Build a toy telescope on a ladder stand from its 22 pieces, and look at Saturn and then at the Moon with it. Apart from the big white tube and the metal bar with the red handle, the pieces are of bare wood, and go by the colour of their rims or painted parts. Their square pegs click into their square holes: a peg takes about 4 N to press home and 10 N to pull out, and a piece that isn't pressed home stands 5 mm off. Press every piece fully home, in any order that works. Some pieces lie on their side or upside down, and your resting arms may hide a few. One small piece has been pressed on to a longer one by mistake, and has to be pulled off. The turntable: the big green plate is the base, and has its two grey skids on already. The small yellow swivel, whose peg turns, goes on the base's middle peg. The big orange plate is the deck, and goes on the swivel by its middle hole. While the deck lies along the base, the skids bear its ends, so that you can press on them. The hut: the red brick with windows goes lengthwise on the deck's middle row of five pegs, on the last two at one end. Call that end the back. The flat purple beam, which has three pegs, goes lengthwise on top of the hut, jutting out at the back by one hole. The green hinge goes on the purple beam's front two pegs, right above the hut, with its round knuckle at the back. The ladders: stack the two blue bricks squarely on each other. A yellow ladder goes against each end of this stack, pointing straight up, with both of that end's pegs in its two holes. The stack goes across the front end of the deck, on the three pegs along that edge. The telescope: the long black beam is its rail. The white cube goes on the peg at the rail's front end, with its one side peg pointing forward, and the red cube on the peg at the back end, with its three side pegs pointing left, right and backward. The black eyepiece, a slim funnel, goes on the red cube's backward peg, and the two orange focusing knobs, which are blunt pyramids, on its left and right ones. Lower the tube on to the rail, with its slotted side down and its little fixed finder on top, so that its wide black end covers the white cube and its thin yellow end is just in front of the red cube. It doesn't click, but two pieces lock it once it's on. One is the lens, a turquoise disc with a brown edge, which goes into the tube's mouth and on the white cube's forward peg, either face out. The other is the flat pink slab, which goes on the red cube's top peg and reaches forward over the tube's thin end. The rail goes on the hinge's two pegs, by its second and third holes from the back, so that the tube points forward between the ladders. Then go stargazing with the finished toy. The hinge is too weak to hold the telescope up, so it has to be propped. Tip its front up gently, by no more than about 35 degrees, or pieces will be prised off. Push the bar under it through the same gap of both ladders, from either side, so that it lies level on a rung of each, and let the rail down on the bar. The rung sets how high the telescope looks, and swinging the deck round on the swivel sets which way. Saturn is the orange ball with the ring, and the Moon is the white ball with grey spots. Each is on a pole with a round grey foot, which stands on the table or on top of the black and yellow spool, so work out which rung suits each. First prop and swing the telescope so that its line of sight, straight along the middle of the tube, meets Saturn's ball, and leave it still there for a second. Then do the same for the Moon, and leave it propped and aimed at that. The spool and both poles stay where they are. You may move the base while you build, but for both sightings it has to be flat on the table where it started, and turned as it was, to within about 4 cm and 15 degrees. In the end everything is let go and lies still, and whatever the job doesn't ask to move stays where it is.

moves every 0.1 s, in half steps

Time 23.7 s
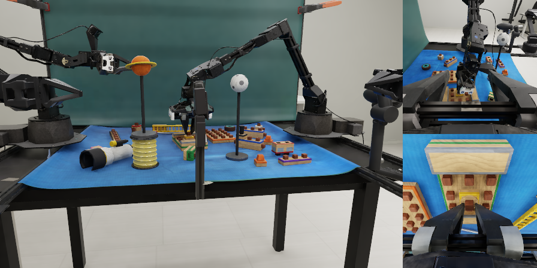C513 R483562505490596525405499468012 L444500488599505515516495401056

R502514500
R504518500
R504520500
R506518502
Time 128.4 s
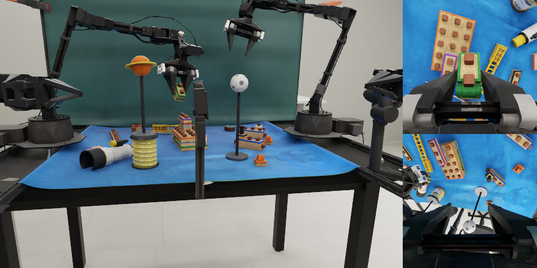C513 R530487528475594477596528508053 L474526505502594466415484450031

R544518537523466491500 L512502497455514485490
R544518539521466489500 L514496499457512482490
R544518541521466489500 L516494503457512478490
R544518545521464489500 L516494507457512476490
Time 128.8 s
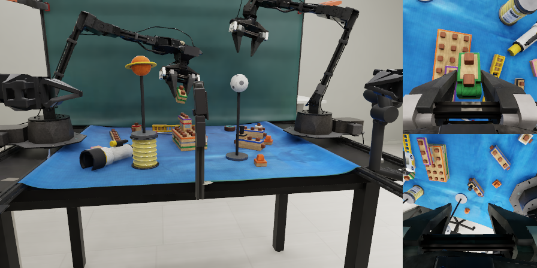C513 R538488534482597485591522534053 L476528506506582444410480461031

R545516547519464489500 L516494509459510474490
R547518551519466487500 L517496513462508470490
R547520555517466485500 L519496517462506466490
R545522559515466483500 L517510519466504466490
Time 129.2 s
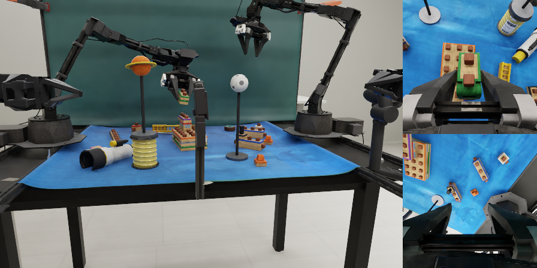C513 R545489542490599494581512557053 L478531508515567427406487469031

R541524558511470483500 L517514519472502466490
R533524550509478484500 L513512515477502473490
R526524542505486486500 L510514509483500479490
R518524539501490488500 L506514506487500485490
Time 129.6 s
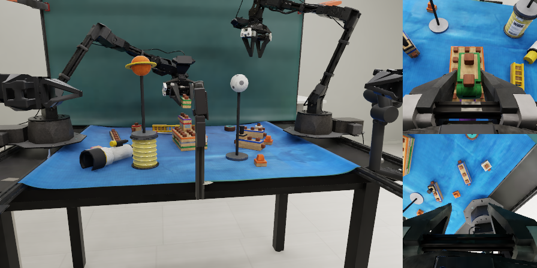C513 R550490549496600500572503569053 L480536511522556420404496471031

R518524535499492490500 L504512504489498487490
R514524531499494490500 L504508504491498489490
R513522527500494492500 L504504504493498490490
R511522523498494492500 L504502504493498490490
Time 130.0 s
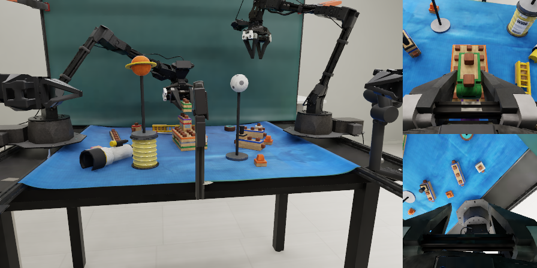C513 R552491553498600500569501573053 L481539512524553419405498470031

R511520523498496492500 L502502502493500490490
R511522523498496492500 L502502504492500492490
R509520521498496492500 L502500502492500492490
R507518516498498494500 L502494502494498492490
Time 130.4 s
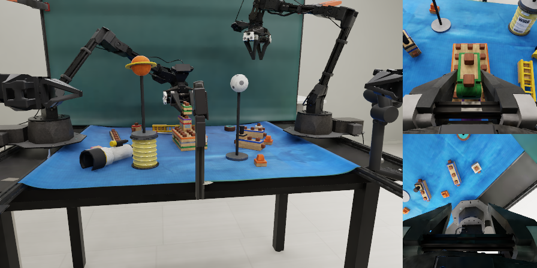C513 R553492555500600501566499575053 L481542513525551418405500470031

R505516512 L500488502494498492490
R503516510 L500488500496500494490
R504516508498500494500 L502486500496500494490
R504516508498500494500 L502484500496500494490
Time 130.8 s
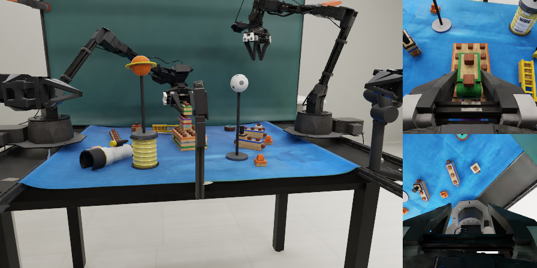C513 R553493556501600501566499575053 L481542513526550418405500470031

R504512506 L500486500496500494490
R502508504 L500488502
L500490502
L500492500
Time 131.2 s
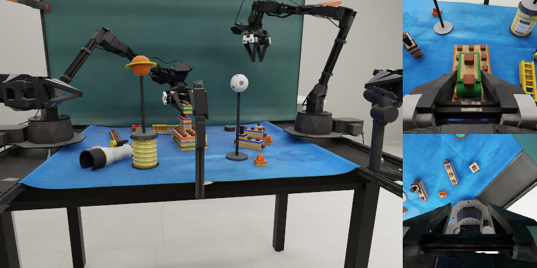C513 R554494556502600500566498575053 L481541513527549417405501470031

L500494498
L500494500
L500496500
L500496500
L500494500
hold
L500496500
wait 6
L498504496498500502490
L494508492496500504490
L494510494
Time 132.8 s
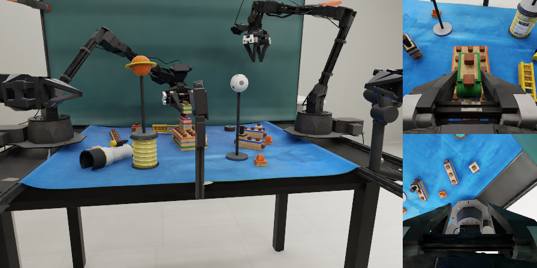C513 R554494556502600500566498575053 L481541512527548416405501470031

L496510496
L500512498
L502512500
L500514500
